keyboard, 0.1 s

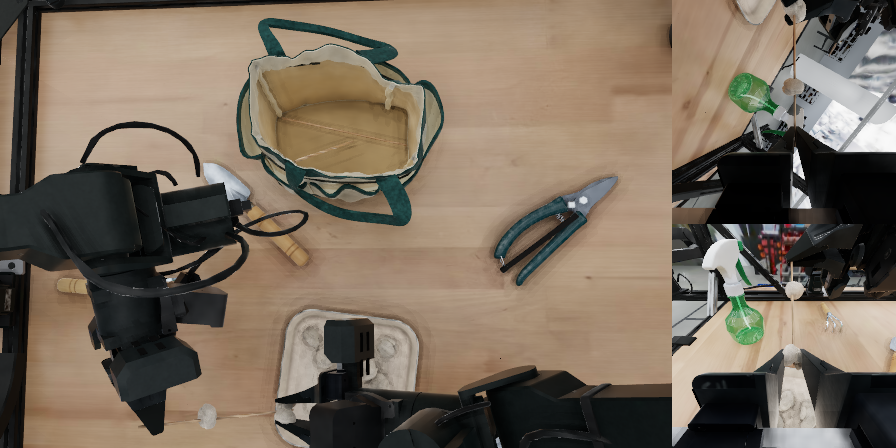R -98 627 -114, -91 40 0, -1 -1 100, 16. L -210 551 -111, 14 29 -95, 54 -82 -18, 1. Camera 706, -8 99 12, 100 8 0

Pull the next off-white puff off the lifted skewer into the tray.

R> d4 f2 x6 L> x1
